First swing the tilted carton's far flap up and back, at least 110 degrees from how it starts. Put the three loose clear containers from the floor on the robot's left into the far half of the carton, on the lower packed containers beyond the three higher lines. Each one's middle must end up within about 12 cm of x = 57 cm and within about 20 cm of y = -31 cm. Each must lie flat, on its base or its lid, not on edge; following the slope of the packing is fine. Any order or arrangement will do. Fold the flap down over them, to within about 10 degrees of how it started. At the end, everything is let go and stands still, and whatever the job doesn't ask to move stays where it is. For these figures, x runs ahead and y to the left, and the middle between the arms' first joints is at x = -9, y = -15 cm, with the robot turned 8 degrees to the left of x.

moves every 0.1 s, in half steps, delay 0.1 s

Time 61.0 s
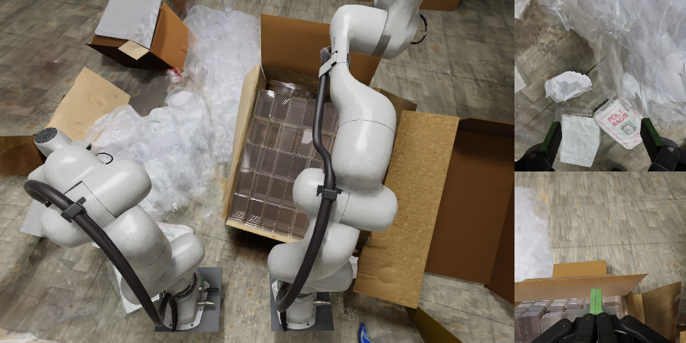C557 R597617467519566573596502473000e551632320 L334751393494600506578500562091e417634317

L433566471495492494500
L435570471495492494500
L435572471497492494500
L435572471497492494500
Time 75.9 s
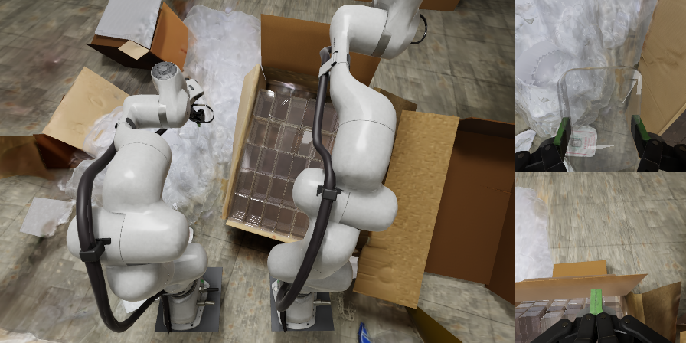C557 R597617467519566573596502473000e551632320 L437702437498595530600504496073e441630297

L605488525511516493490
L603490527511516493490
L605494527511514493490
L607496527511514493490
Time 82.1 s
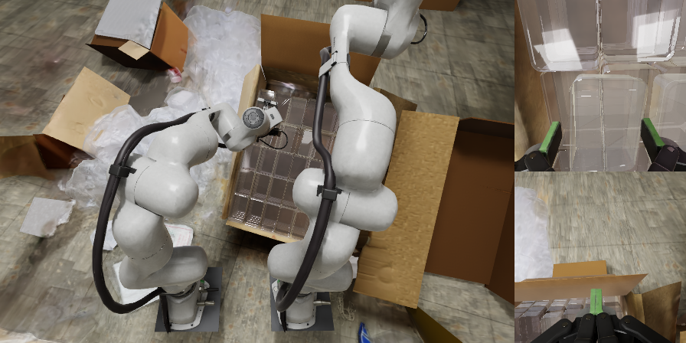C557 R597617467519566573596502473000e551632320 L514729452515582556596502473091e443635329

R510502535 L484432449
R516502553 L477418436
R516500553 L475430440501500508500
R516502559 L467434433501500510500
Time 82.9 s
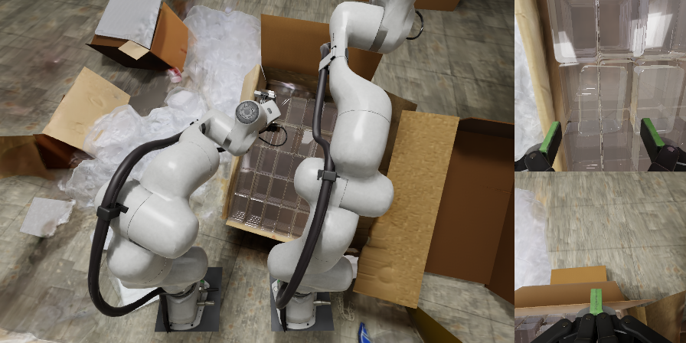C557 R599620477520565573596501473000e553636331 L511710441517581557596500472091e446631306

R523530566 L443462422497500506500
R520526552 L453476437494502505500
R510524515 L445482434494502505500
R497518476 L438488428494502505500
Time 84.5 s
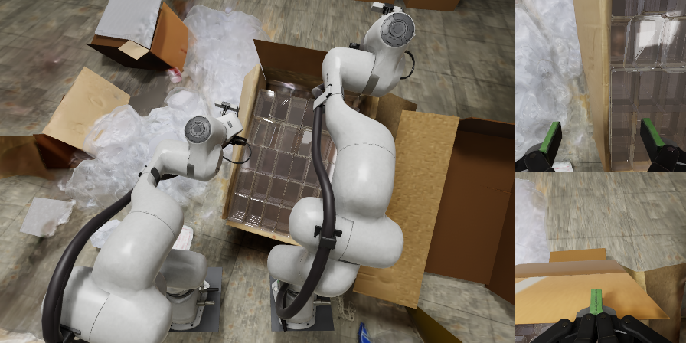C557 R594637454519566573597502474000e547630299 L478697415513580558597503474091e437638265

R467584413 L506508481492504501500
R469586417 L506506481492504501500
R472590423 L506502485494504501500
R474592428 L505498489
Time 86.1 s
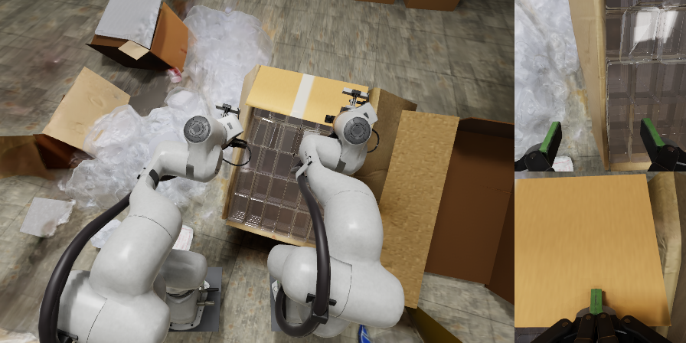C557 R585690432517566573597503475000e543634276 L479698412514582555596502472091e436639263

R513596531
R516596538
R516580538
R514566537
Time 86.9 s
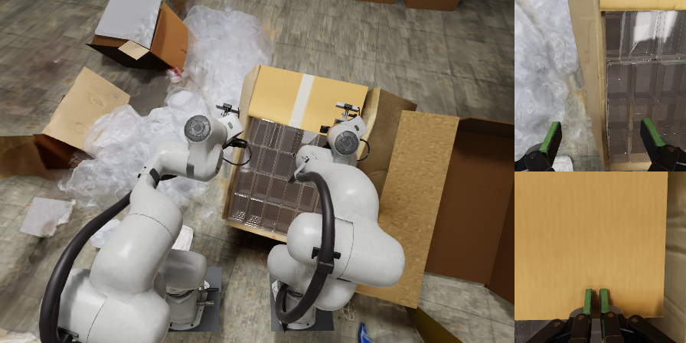C557 R587708438519565573597501474017e545631290 L479698412514582555596502472091e436639264

R489432453498502500540
R491444453496502500540
R491456457496502500540
R494468460496502500540
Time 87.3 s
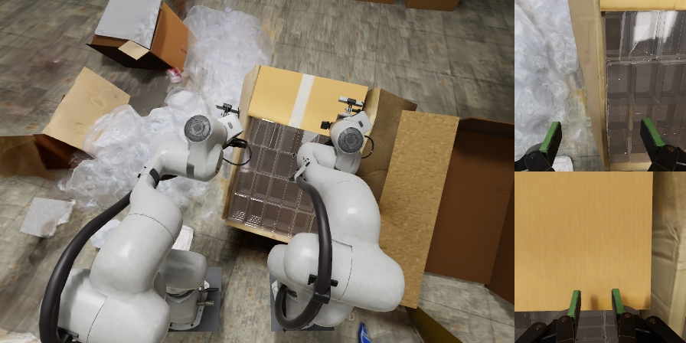C557 R585698434518564574597502475045e543632281 L479698412514582555596502472091e436639264

R494476466496502500540
R497484468494502501531
R497488470494502501521
R497488472494502501511
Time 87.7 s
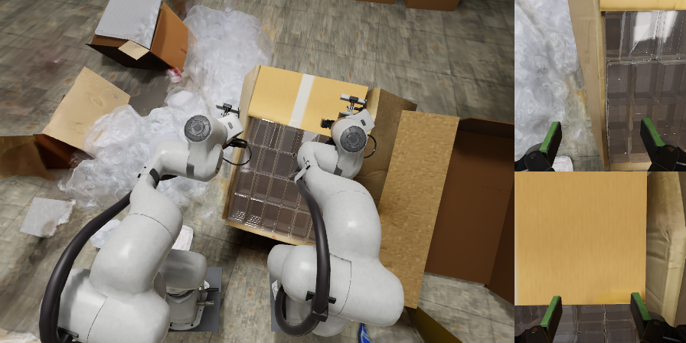C557 R585693431518564575597502475084e542634276 L479698412514582555596502472091e436639264

R497488474
R497488474
R498492478
R500496482
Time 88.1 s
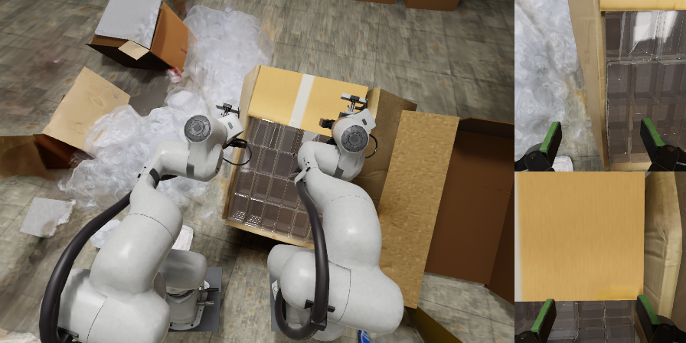C557 R584691429518564575597503475091e542635273 L479698412514582555596502472091e436639264

R500502484
R500504486
R500504486
R500504486
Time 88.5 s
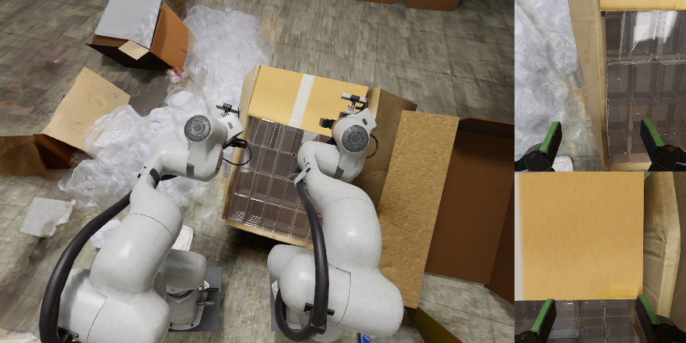C557 R584690429518564575597503475091e542635272 L479698412514582555596502472091e436639264

R501502488
R501500492
R500500496
hold
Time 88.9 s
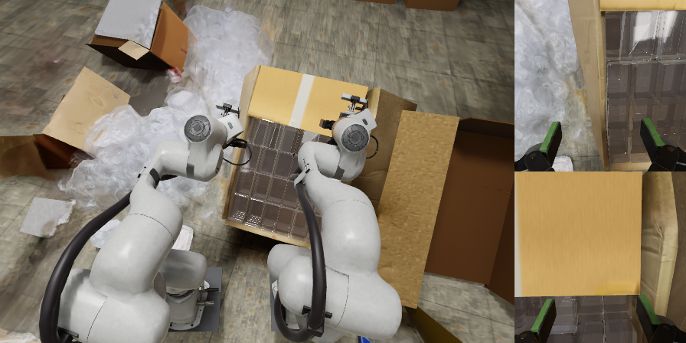C557 R584690427518566573597502474091e541636271 L479698412514582555596502472091e436639264

hold
hold
hold
hold
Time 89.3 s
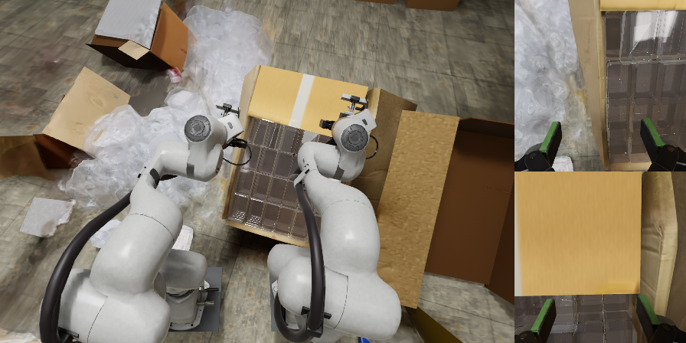C557 R584691427519566573596502474091e541636271 L479698412514582555596502472091e436639264

hold
hold
hold
hold
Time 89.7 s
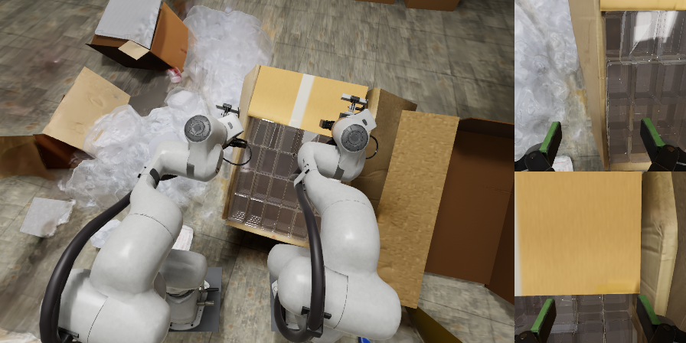C557 R584691427519566573596502474091e541636271 L479698412514582555596502472091e436639264

hold
hold
hold
hold
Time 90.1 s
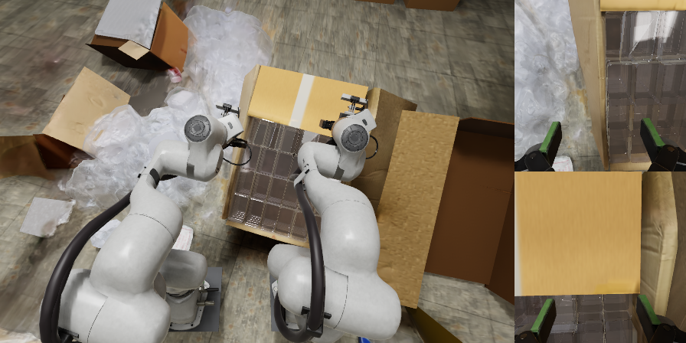C557 R584691427519566573596502474091e541636271 L479698412514582555596502472091e436639264

hold
hold
hold
hold
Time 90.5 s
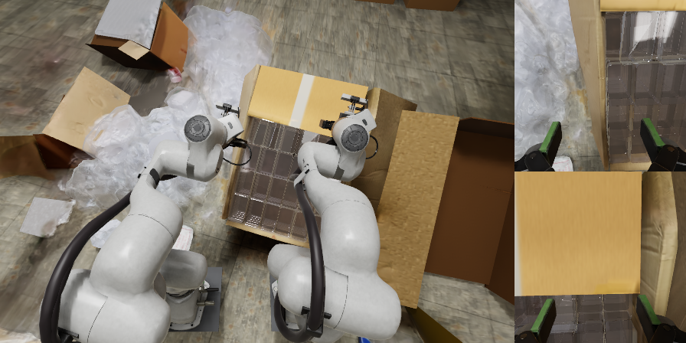C557 R584691427519566573596502474091e541636271 L479698412514582555596502472091e436639264

done
